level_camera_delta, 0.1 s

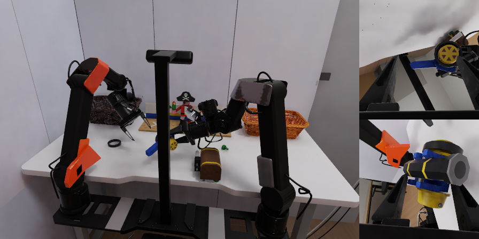R -32 417 764, -94 33 9, 33 82 46, 58. L -158 431 832, 61 69 -39, 78 -45 43, 79. Camera 520, 0 41 91, 100 -1 0

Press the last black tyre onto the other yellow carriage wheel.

R500500500500500500459 L477506510512499516501
